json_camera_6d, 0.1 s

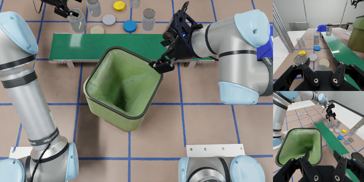R 64 -118 679, -57 4 82, 45 -82 35, 88. L -268 -395 1000, 88 24 42, -7 92 -38, 87. Camera 926, 3 -38 -93
{"right": {"position": [0.064, -0.118, 0.679], "rotation": [-0.689, -0.568, -0.451, 0.452, -0.822, 0.347], "gripper": 0.088}, "left": {"position": [-0.268, -0.395, 1.000], "rotation": [0.477, -0.301, -0.826, -0.074, 0.922, -0.380], "gripper": 0.087}}

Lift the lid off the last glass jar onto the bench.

{"right": {"position": [0.065, -0.118, 0.679], "rotation": [-0.689, -0.568, -0.450, 0.451, -0.822, 0.347], "gripper": 0.088}, "left": {"position": [-0.121, -0.377, 0.983], "rotation": [0.468, -0.237, -0.851, -0.227, 0.899, -0.375], "gripper": 0.088}}
